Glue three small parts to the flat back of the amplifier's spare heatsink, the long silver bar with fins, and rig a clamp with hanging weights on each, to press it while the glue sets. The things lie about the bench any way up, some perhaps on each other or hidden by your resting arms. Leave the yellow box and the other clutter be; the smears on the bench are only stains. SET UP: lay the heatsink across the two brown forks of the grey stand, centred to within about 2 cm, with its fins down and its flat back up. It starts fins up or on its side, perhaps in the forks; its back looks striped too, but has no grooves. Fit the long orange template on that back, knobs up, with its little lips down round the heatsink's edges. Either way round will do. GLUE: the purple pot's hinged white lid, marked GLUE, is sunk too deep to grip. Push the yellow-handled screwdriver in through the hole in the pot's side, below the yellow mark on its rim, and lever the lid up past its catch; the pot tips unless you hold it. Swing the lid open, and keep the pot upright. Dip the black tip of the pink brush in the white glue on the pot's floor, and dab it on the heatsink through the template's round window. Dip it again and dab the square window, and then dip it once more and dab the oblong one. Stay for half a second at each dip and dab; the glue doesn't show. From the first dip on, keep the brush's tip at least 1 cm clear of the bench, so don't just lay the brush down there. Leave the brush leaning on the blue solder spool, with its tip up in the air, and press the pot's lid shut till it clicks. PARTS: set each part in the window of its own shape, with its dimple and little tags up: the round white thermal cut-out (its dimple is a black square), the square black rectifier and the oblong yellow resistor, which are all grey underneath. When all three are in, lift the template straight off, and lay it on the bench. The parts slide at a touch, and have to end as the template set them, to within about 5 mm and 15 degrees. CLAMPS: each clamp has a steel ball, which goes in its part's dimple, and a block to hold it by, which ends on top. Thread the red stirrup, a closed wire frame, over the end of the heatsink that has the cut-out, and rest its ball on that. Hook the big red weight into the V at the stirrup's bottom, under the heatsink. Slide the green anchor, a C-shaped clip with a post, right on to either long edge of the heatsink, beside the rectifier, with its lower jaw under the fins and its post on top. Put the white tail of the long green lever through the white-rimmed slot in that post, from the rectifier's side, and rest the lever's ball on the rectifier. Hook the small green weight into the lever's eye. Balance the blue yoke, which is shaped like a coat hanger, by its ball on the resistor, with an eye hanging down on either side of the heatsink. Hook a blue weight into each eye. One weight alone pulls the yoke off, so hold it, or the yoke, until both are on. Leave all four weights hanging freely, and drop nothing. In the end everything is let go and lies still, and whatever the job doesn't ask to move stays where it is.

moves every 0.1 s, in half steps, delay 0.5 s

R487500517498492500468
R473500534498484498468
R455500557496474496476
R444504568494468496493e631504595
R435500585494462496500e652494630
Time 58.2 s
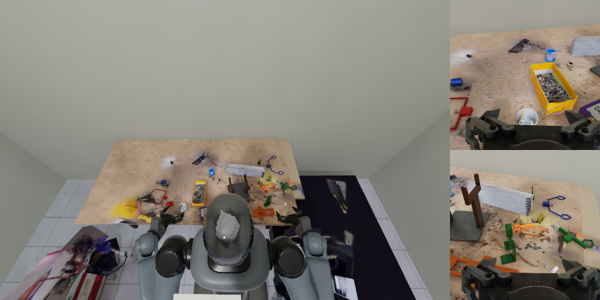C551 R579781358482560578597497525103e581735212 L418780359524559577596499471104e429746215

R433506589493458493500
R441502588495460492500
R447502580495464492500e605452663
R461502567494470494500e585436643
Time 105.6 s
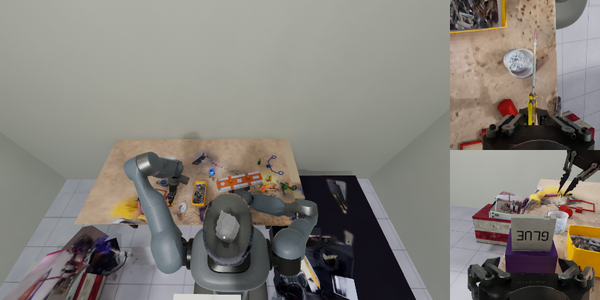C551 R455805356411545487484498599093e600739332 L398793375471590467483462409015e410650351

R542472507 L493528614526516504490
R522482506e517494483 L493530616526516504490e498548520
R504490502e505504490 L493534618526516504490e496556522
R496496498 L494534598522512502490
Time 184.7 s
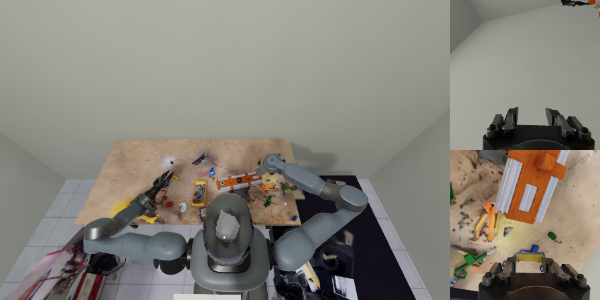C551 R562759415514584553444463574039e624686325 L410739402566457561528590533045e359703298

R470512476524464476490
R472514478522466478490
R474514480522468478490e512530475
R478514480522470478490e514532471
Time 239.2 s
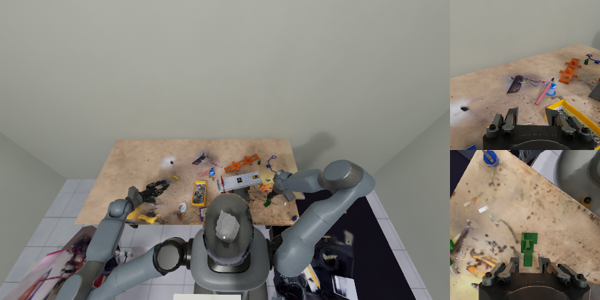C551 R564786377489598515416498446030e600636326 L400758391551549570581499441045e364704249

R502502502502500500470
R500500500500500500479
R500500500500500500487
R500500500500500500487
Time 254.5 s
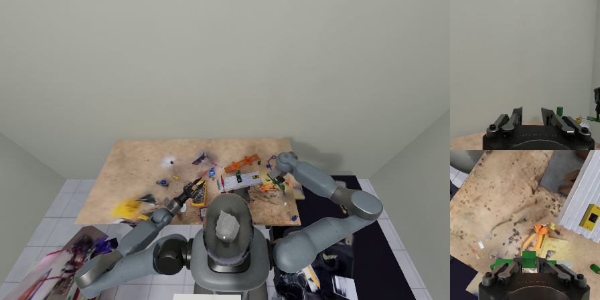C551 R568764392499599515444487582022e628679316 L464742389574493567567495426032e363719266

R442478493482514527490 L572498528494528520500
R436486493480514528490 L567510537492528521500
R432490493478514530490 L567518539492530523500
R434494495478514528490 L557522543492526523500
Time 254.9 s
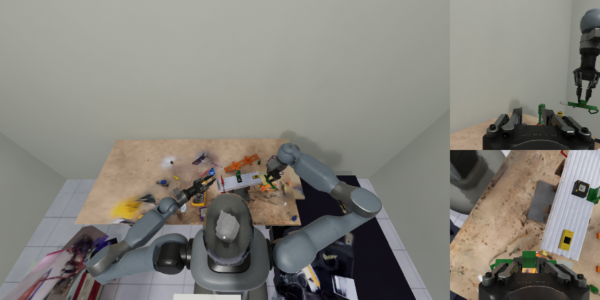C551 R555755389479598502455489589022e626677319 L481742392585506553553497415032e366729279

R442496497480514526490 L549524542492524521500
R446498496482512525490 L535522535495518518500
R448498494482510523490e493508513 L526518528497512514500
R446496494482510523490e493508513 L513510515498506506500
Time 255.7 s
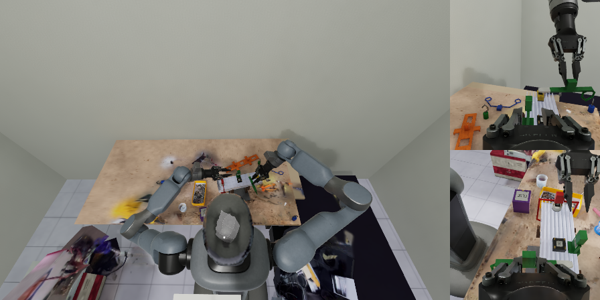C551 R528750384442579482474502596022e623680325 L503749403591536519521499402032e380740316

R491518513494502504490 Le490480505
R497520518
R499522518496500498490
R499516510
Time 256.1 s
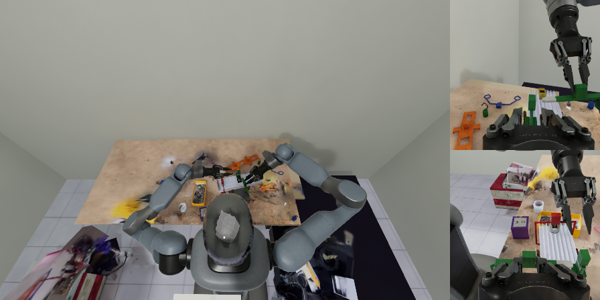C551 R518749383429566478480511597022e622683328 L503750404591536518520498402032e381740319

R500506504
hold
hold
hold
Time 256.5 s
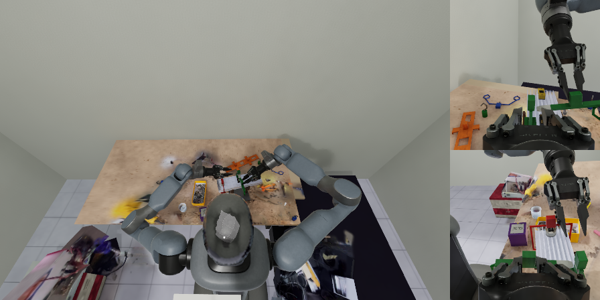C551 R516752386428565476480514597022e620685331 L504750404591536518520498402032e380738319

hold
hold
hold
L518506503
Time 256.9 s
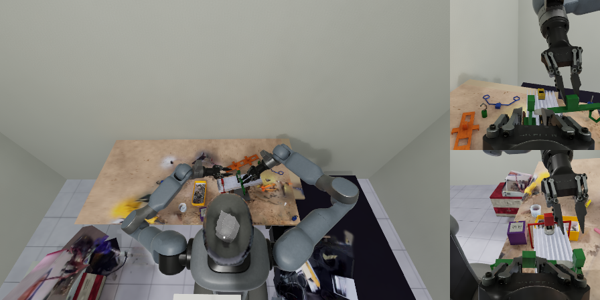C551 R516753386428565476480514597022e619685333 L504750404592536518520498402032e381738320

L532512507
L538516505500498500500
L526512506
L522510502
L520508502e505494512
L516508501e501490514
L510506503
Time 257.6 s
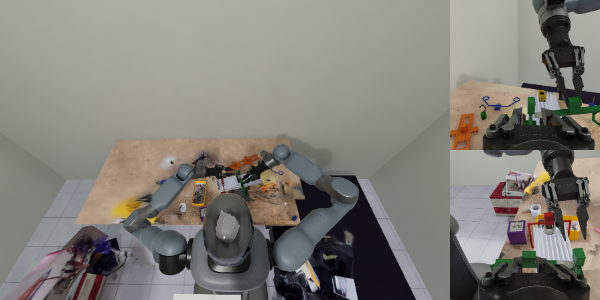C551 R516753386428565476480514597022e619685333 L508751405591536519521498402032e383739321

L510506503
L512504503
L510504501
L508504503
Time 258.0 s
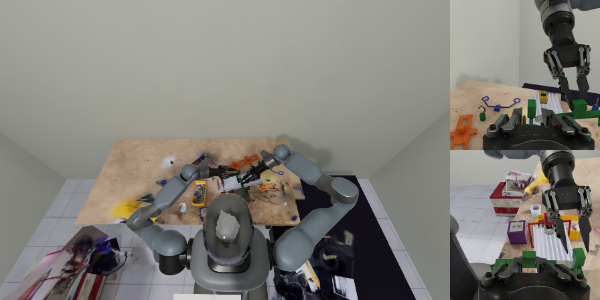C551 R516753386428565476480514597022e619685332 L513753405591536519521498402032e385740323

L508504503e497490510
L504502500500500500468e495488508
L500502500500500502468
L500500500500500500479
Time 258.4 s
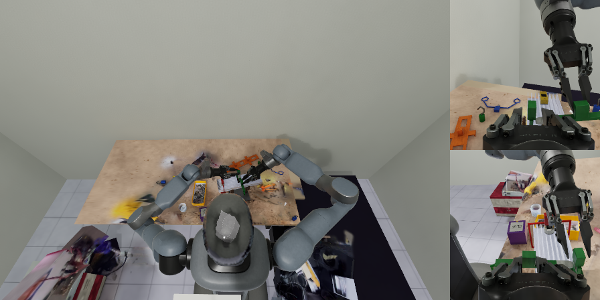C551 R516753386428565476480514597022e619685332 L514754406591536519521498402032e385740325

L500500500500500500487
L500500500500500500487
L500500500500500500487
L500500500
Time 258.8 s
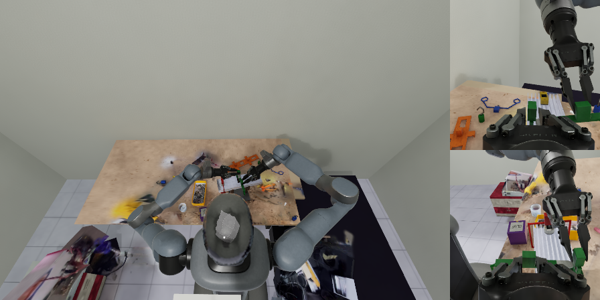C551 R516753386428565476480514597022e619685333 L515754406591536519521498402014e385739326

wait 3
R500500506500498502490
R501500510
R499502508500498502490
R497500508
R495500510498498500490
R493498511
R495498510498500500490
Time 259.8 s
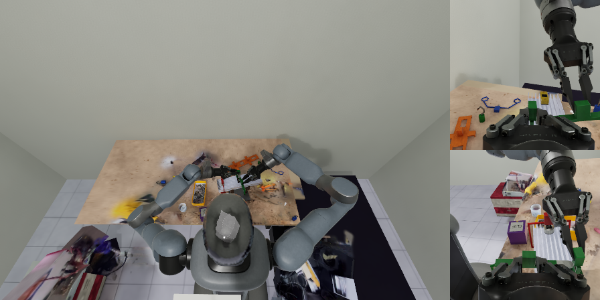C551 R517753387428565475480514597022e618686333 L515754406591536519521498402014e385739326

R497498510496500500490e487488513
R495500510e485486517
R495500514496500500490
R497500510
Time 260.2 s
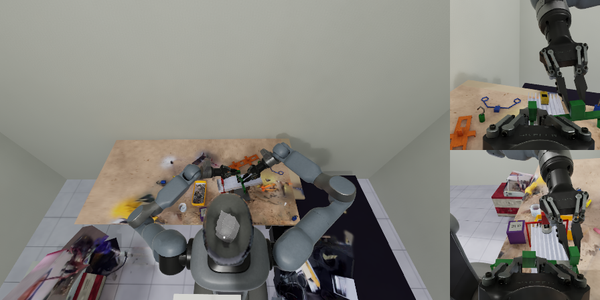C551 R516753389428565474479515597022e617685335 L515754406591536519521498402014e385739326

R497500510496500500490
R497500510
R495502512496500498490
R495502508e487488513
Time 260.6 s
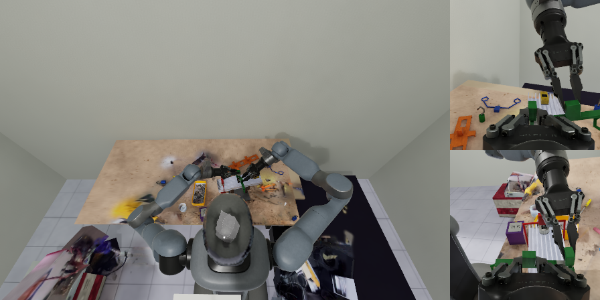C551 R516753390428564472479518596022e614684338 L515754406591536519521498402014e385739326

R495504508506504500490e502488496
R495508508516506503490
R496506500514504503490
R498506496514502503490
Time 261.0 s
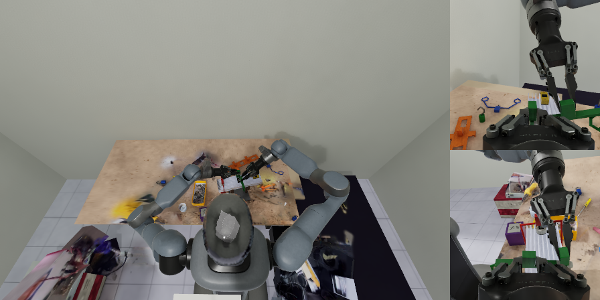C551 R515753392429564471479520596022e613684340 L515754406591536519521498402014e385739326

R498506494520502506490
R499506490524502506490
R499504490516500503490
R498502494
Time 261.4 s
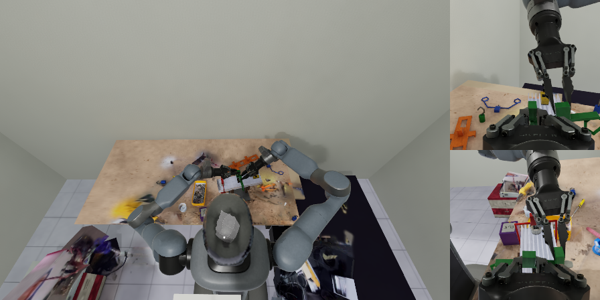C551 R515754394427565477482514597022e614683338 L515754406591536519521498402014e385739326

hold
R496498500500500500514
R496498500500500500512
R498498500502500500511
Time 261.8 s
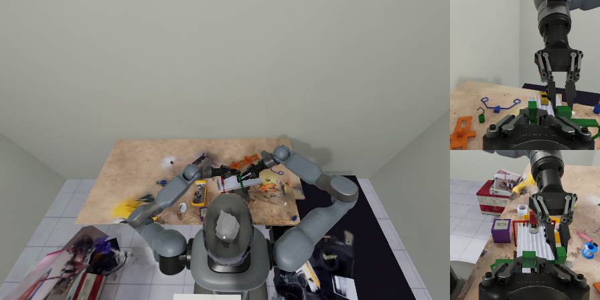C551 R515756393425565486482500598022e618683333 L515754406591536519521499402014e385739326

R498498500
R498498500
hold
hold
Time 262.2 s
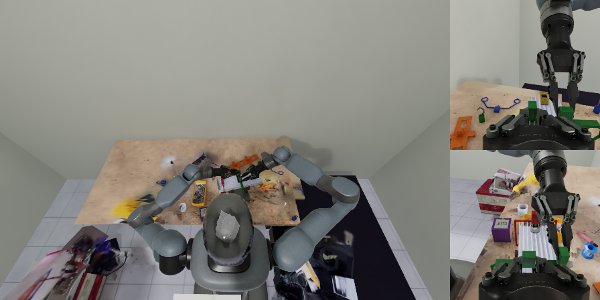C551 R515756393425565487482500598030e619683332 L515754406591536519521498402014e385739326

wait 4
L500500500500500500514
L500500500500500500512
L500500500500500500510
hold
hold
hold
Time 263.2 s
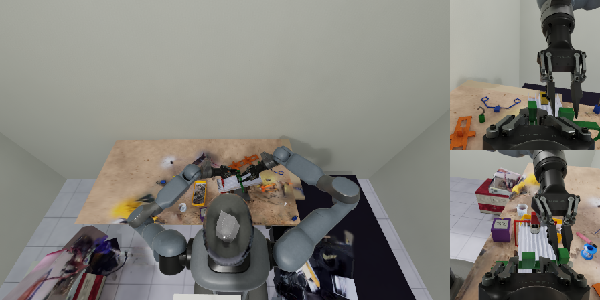C551 R515756393425565487482499598033e619683332 L515754406591536519521498402014e385739326

hold
hold
hold
R518486503 L478492494
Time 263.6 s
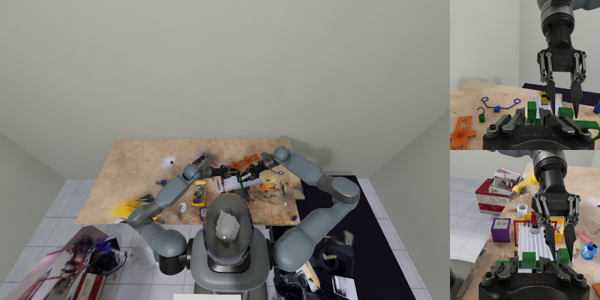C551 R515756393425565487482499598033e620683331 L515754406591536519521498402024e384738325

R536470507 L457484491
R547468520500506500500 L446474492502500496500
R544474526498510500500 L448468494505500492500
R541496537496522498500 L443460506513500483500
R540512551496532496500 L441448515520500474500
R541528565494544494500 L426444526523496466500
R542534574494550494500e516524477 L415436533527496462500
R546540574494554494500e516530477 L399438530529492462500
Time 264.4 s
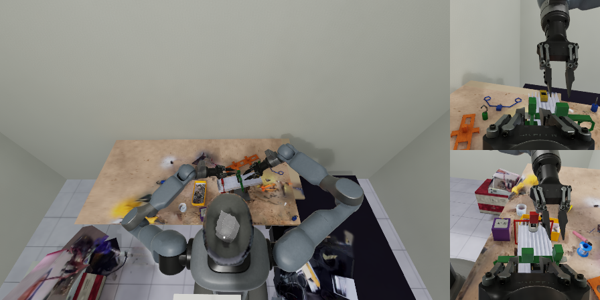C551 R522750395425565489485500599033e621682329 L505750405592534520521499402024e379736320

R546542576493554493500 L387440529531488464500e501526458
R542540574493552493500 L374452518528486470500e496522450
R540538573494552494500 L367456509528482474500
R539538567494548494500 L363468501526478482500
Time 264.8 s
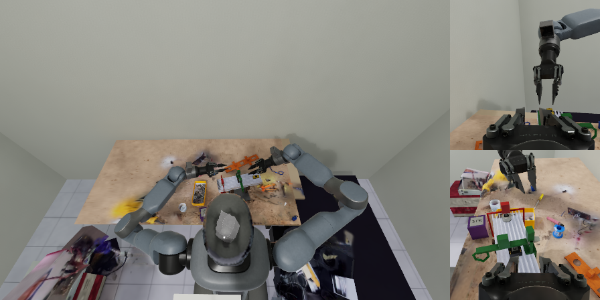C551 R530754409428568509515502599033e624683325 L492737408597507523522512403024e375736312

R537540561494546494500 L364472497521478484500
R535546559494546494500 L370478492517480487500e496510446
R534554555494546496500 L372484492515480491500e504520446
R529558544496542496500 L392490491508482495500
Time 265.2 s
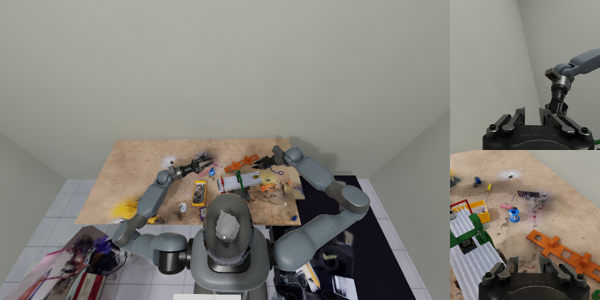C551 R539762426440572534552504585033e625687323 L468725412593479531535526410024e373738303

R529560538498538496500 L412498493500484498500
R526564530498536496500 L433504489494488504500e495496457
R524568526498536496500e480520526 L441510489492490505500e499502458
R522572524498538496500e478522530 L451512488485490507500
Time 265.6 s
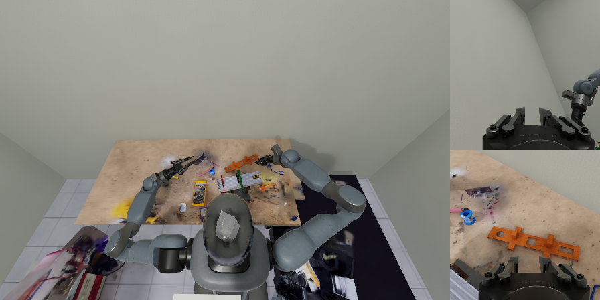C551 R547770440457576549578504562033e624691326 L441719410585466539550534420024e371737292

R526576524500538496500 L459520487479492510500
R523572518500532496500 L473520486479496512500e481460460
R523564516498530496500 L483526487477496512500e487466467
R515546513498522498500 L483528487473496514500
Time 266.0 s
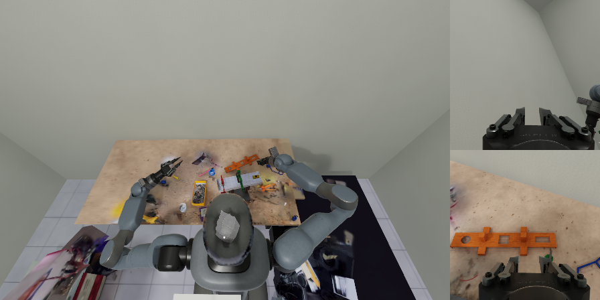C551 R553782448475577559592501538033e620697330 L426720409581468548557532425024e369735284

R509534511500516498500 L483530485469496516500
R510518505500508500500 L481538482464496519500
R500510500 L481546480458496523500
R504504500 L479544480456496523500
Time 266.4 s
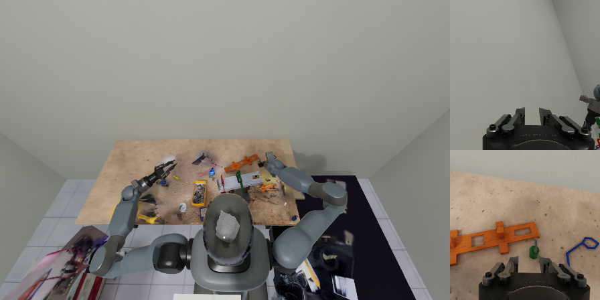C551 R558795452493577563599498514033e616702335 L419725407581483556559525423024e365727276

R504504498 L481540480458496521500
R502504498 L485534483467496517500
L489524487475498514500
L495512492487500507500
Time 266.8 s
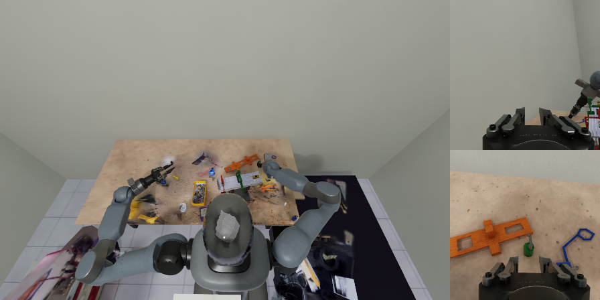C551 R559799454497577563600498508033e613705338 L414733404579510560559512420024e361717270

hold
hold
hold
hold
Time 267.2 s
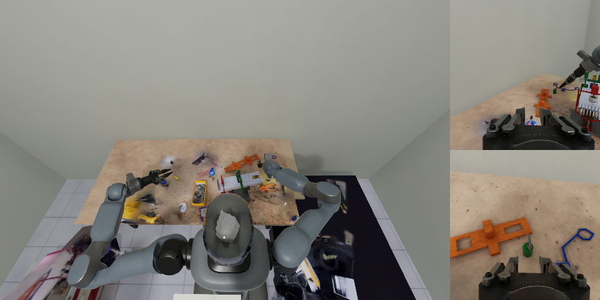C551 R559799454497577563600498508033e613705338 L411740401575535557561499421024e360711268

R499518516500502500500
R498532528500504500500
R496526522
R502522520
R502522522
R500522520500502498500
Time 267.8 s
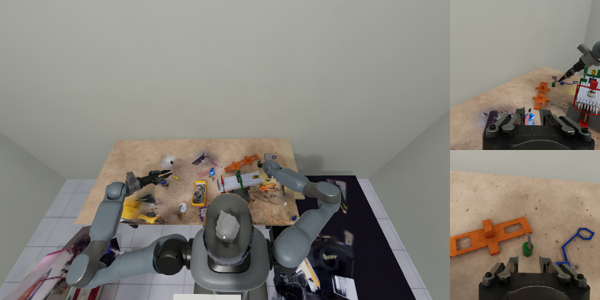C551 R559800455497577563600498507033e612706339 L410740400574536556561498421024e360711268

R501516512
R501512510
R501512510
R501510510
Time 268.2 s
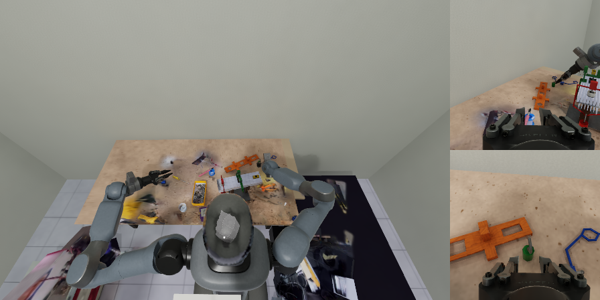C551 R558805459497577563600498506033e608708342 L410740400574536556561498421024e360711268

R499510508
R499510508
R500508506
R500506504
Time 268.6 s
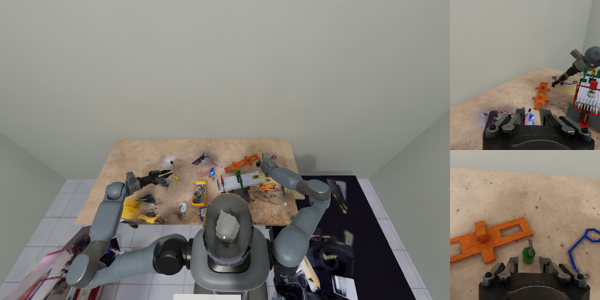C551 R559808461499578563600498505033e606710344 L410740400574536556561498420024e360711268

R500506504
R498504504500500500467
R500502502500500500467
R500500500502500500477e502508496
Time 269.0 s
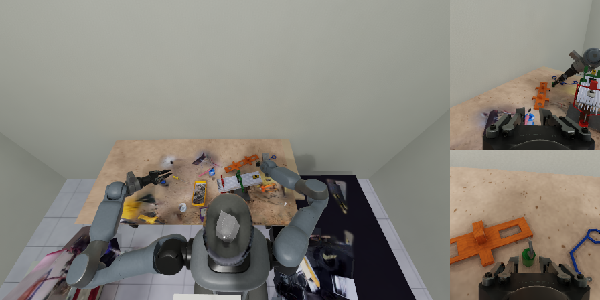C551 R558810463499578563600498505033e604711345 L410740400574536556561498420024e360711268

R500500500502500500478
R500500500500500500478
R500500500500500500478
hold
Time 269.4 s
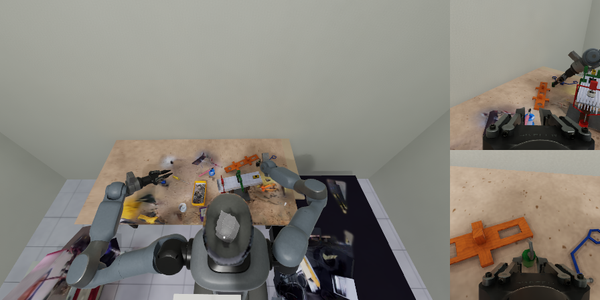C551 R559810463499577563600498505022e604712345 L410740400574536556561498420024e360711268

hold
hold
hold
R498476496498498500490
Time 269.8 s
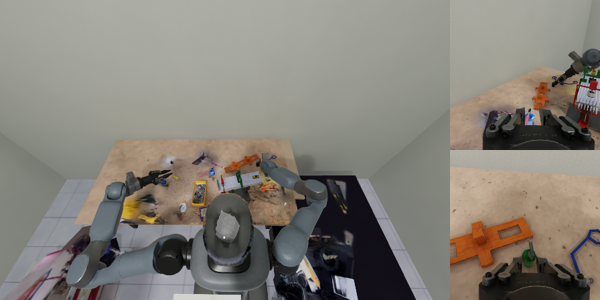C551 R559810464498577564600498505022e604712345 L410740400574536556561498420024e360711268

R499452492
R500444474498490504490
R496454454495480508490
R500466420491470511490
R496466401489462513490
R501466390487460513490
R499466390487458513490
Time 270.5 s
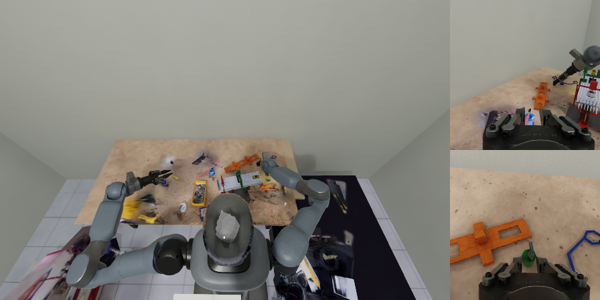C551 R558804461496578562600499508022e608708341 L410740400574536556561498420024e360711268

R499466392487460513490
R502468396487462513490
R500466396487462513490
R504464396487462511490
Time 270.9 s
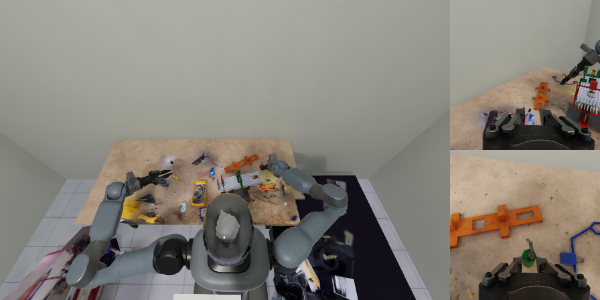C551 R559799441475582552594509532022e620701330 L410740400574536556561498420024e360711268

R504458394489462507490
R504452394490462505490
R498454404494464502490
R495458415498468500490
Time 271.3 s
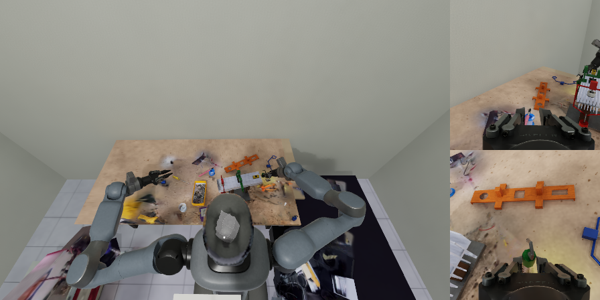C551 R559793418455583533580521557022e628694318 L410740400574536556561498420024e360711268

R470474421504470494490
R450488428513472489490
R425502440519474487490
R415510453523480486490
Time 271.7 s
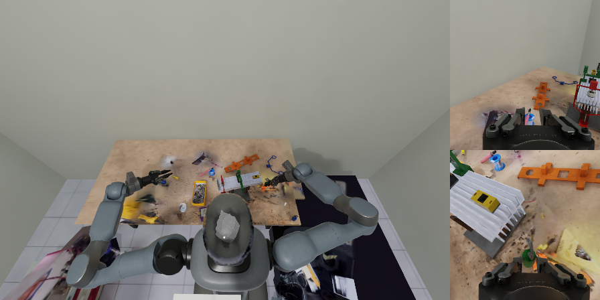C551 R560785396446583513561528574022e631690309 L410740400574536556561498420024e360711268

R406500470524482498490
R399484482525480510490
R406472499525480516490
R406468501523480518490
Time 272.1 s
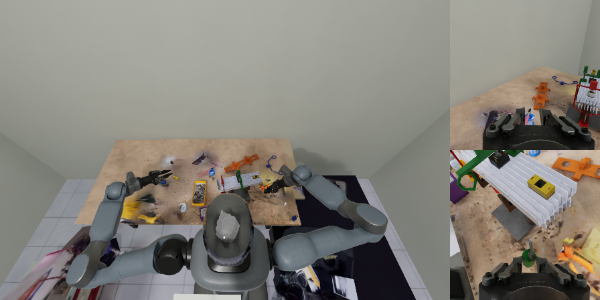C551 R553783383450586510548518586022e633689303 L410740400574536556561498420024e360711268

R427478504515488511490
R444488502507494507490
R470494500
R488496499
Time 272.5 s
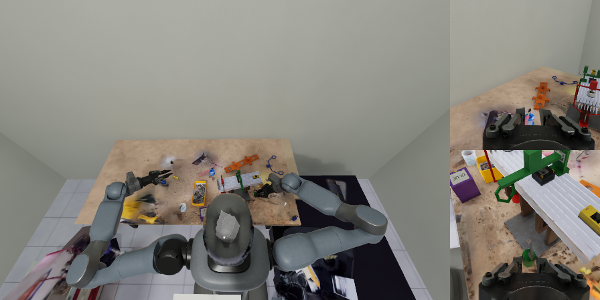C551 R534781380446582519536503593022e633689304 L410740400574536556561498420024e360711268

hold
hold
hold
hold
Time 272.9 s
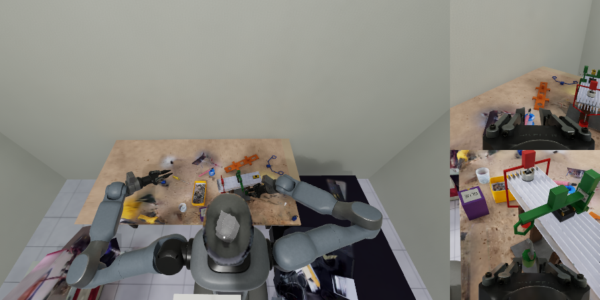C551 R523778380440577521531498595022e632690307 L410740400574536556561498420024e360711268

R494496502
R490496501502502502490
R488498501
R492500497
R492500499
R488500501
R486500501
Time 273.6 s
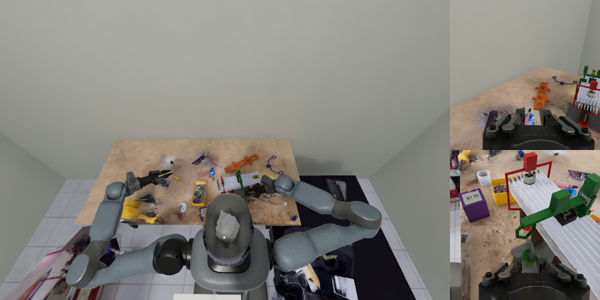C551 R522778381440577522531497595022e632690308 L410740400574536556561498420024e360711268

R490500499
R492502499
R490502499
R488502499
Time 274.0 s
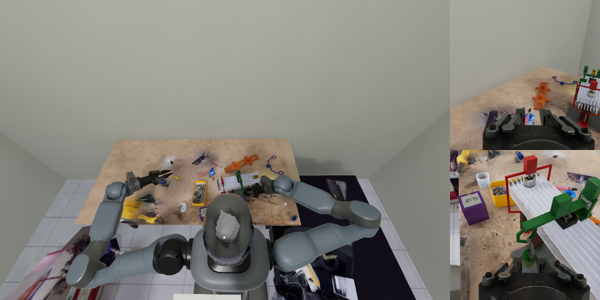C551 R520778381439576522532497595022e632690309 L410740400574536556561498420024e360711268

R490506499e495490512
R492510499e495490512
R496512500
R500508502
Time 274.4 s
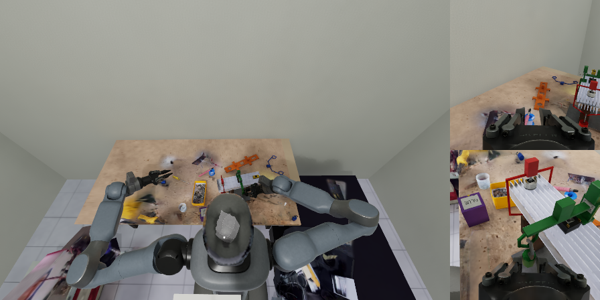C551 R518778381439576522532497595022e631690311 L410740400574536556561498420024e360711268

R500510502
R500512500
R502514500
R502510500
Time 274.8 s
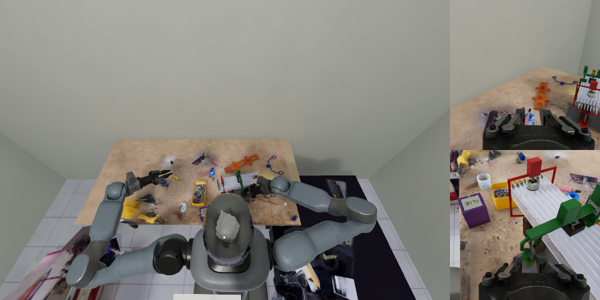C551 R517779381439576522531497595022e630690313 L410740400574536556561498420024e360711268

R502506500
hold
R502504500502500500514
R502502500502500500514
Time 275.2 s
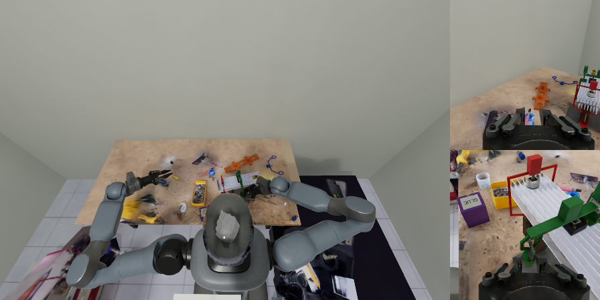C551 R516781381439576522531497595022e630690313 L410740400574536556561498420024e360711268

R500502498500500500513
R500502498500500500505
hold
hold
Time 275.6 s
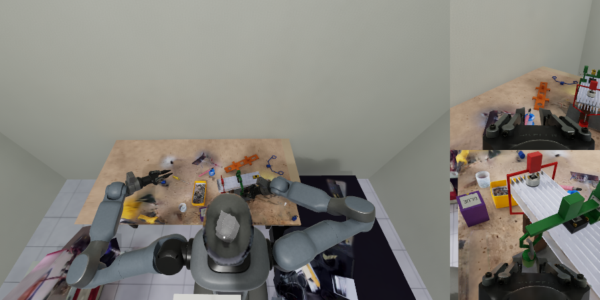C551 R516782381439576523531497595023e630690314 L410740400574536556561498420024e360711268

hold
hold
hold
hold
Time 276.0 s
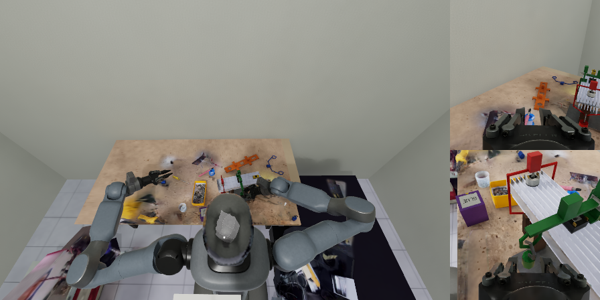C551 R517782381439576523532497595035e630690312 L410740400574536556561498420024e360711268

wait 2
R514482495
R529464490
R539462489496500498500
R541468485494498496500
R548496482487496491500
R552520476481494488500
R566542471473492484500
R579554466465492481500
R576552478469496482500
